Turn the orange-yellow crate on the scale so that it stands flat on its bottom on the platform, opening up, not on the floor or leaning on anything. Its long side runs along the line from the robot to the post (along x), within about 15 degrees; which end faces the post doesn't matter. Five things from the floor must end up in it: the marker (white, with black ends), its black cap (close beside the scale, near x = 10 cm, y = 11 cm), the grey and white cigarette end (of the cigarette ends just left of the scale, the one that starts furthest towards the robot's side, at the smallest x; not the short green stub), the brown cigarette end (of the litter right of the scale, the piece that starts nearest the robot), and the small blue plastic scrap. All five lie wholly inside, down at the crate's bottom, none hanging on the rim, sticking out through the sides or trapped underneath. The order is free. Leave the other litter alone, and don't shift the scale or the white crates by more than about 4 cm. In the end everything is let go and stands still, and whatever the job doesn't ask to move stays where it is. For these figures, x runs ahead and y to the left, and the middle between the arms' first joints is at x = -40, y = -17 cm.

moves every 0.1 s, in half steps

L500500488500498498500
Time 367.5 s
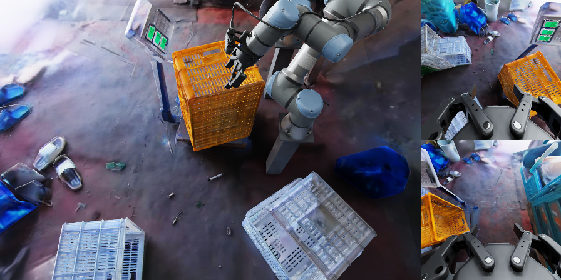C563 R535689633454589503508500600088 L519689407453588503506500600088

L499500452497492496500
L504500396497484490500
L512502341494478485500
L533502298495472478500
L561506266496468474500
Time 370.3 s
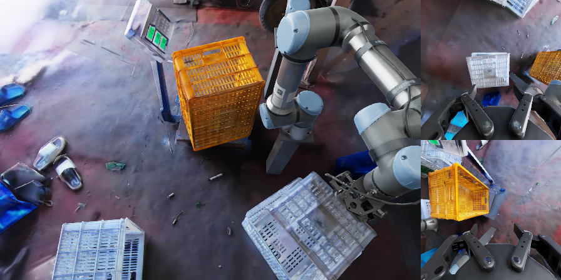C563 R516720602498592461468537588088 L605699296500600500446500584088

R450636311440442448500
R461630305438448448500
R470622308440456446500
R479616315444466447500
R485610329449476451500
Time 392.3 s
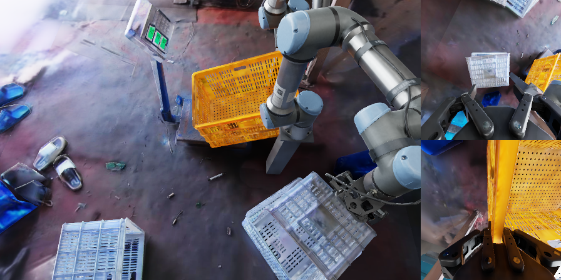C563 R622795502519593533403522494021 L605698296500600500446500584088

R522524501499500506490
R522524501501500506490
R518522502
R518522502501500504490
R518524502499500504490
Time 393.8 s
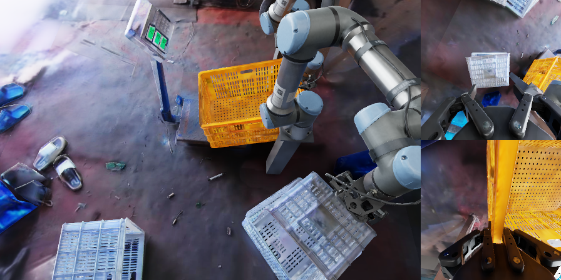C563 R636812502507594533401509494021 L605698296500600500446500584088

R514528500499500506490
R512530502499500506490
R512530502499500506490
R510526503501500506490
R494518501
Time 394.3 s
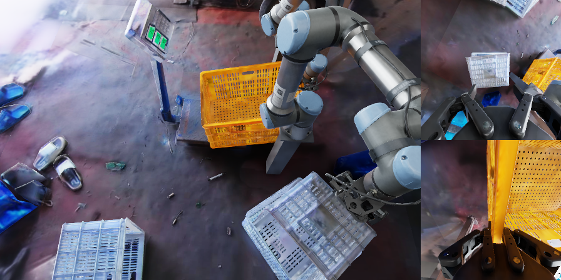C563 R639818503503595532400505494021 L605698296500600500446500584088

R478514499501500504490
R467512498
R468514500501500504490
R466514501
R466514501501500504490
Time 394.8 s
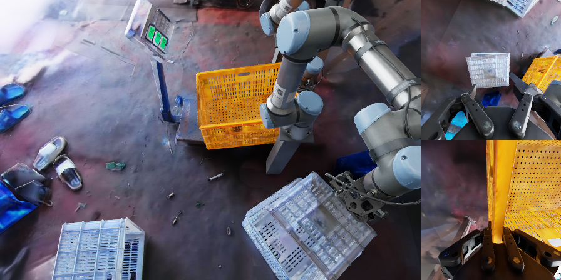C563 R633821502501595533400503494021 L605698296500600500446500584088

R465514499
R472512500
R470512500501500504490
R470510500
R466512501
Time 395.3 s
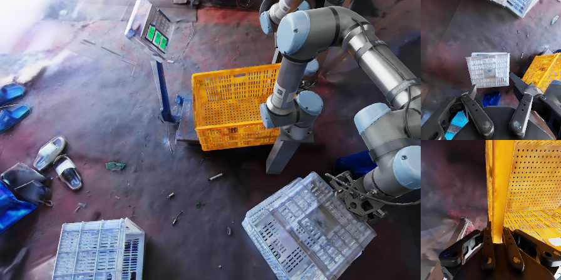C563 R626823502499595532400501494021 L605698296500600500446500584088

R468512500498500502490
R468514500
R466514501501500504490
R464514501
R470510500
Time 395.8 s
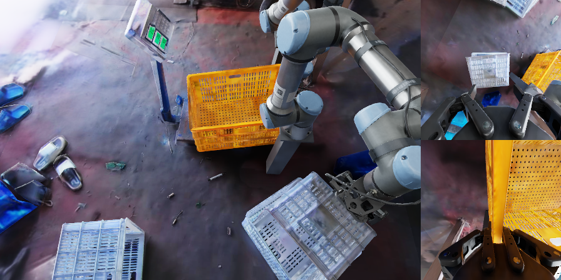C563 R619826502497595532400499494021 L605698296500600500446500584088

R470510500501500504490
R471510498
R467514498
R465514499498500502490
R465514499
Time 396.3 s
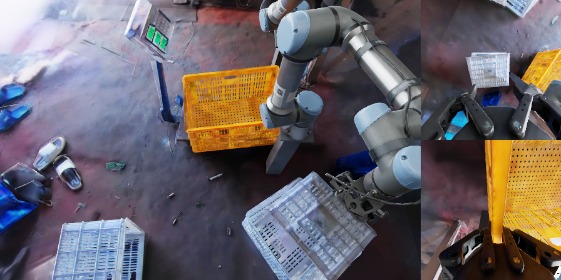C563 R613828501495595532400497494021 L605698296500600500446500584088

R465512499
R466512503501500504490
R472510500
R472512500
R469512498
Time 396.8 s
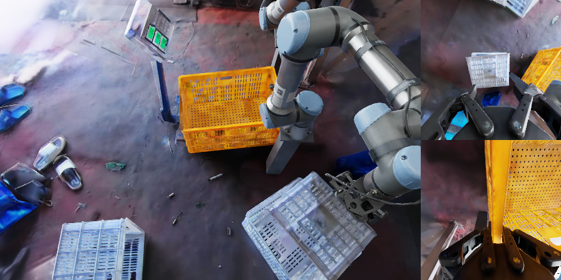C563 R607831501494595532400496494021 L605698296500600500446500584088

R465514499501500504490
R465512499
R466512501
R466512501
R468512500501500504490
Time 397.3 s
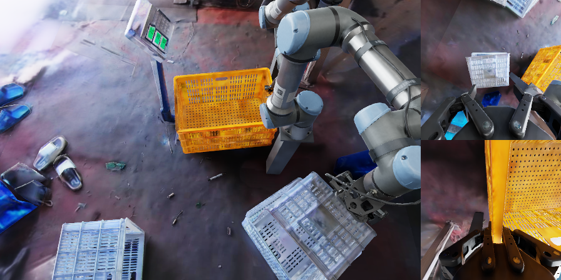C563 R600833501492594532400494494021 L605698296500600500446500584088

R471512498
R482518498500500498490
R492528499501500490490
R498522502501500492490
R498508502500500498529
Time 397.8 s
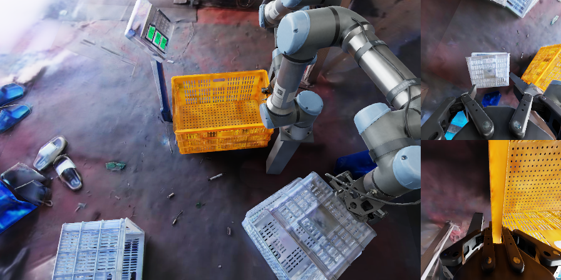C563 R597838501495594532400497493018 L605699296500600500446500584088

R498496500500500500530
R500478500500500500530
R500462500500500500519
R500428500500500500507
R500406502
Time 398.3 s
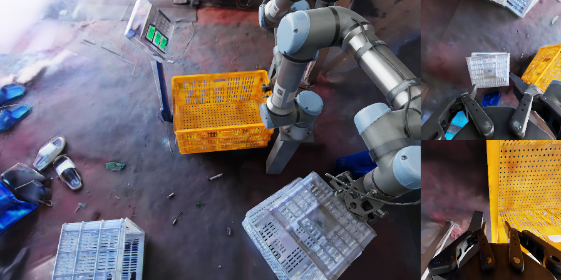C563 R597829501494594533400496493048 L605699296500600500446500584088

R498410502498500498500
R497432505496502499500
R481432521492502499500
R469414537488504500500
R448410560482504500500
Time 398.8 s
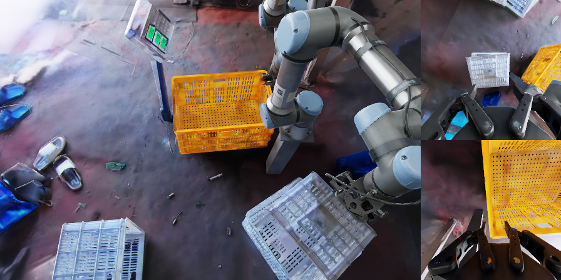C563 R593810505495596527400497495048 L605699296500600500446500584088

R439420569482504498500
R430428578482504498500
R428428579482504498500
R428430579480504501500
R428430579480504501500
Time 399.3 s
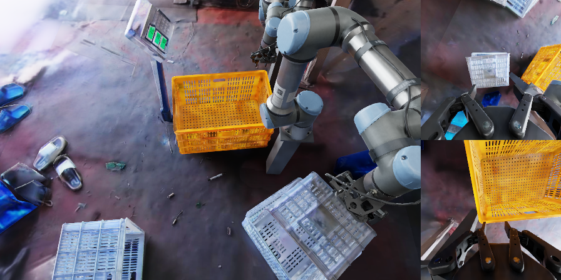C563 R577793522496599512400496499048 L605699296500600500446500584088

R428430579480504499500
R428430581482504498500
R430428578482504498500
R430428578482504500500
R428428577480504499500
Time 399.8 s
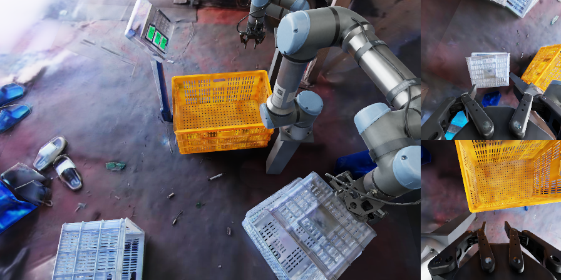C563 R561777540497600497400497502048 L605699296500600500446500584088

R428428579480504499500
R428428577480504499500
R430428578482504500500
R430430578482504498500
R430428578480504499500
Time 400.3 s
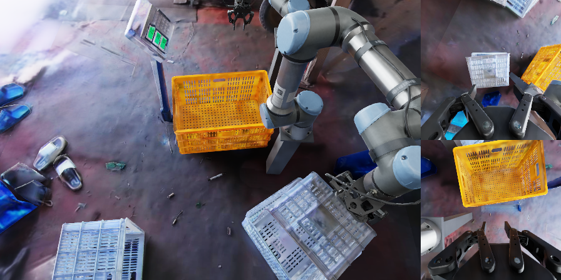C563 R546762555497599483400498505048 L605699296500600500446500584088

R430430576480504499500
R430430576482504500500
R446446560486502500500
R460462544490502499500
R483484521494502499500
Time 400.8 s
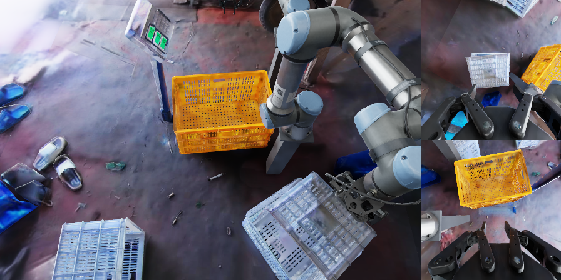C563 R533749570497596471400499508048 L605699296500600500446500584088

R493492509
hold
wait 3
R496504501
R486512498
R469524496
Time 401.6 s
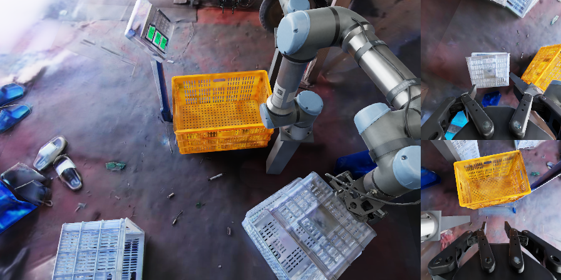C563 R531749571497595469400500509048 L605699296500600500446500584088

R453536494500498500500
R440550492
R428566492
R420582491
R414600490500498500500
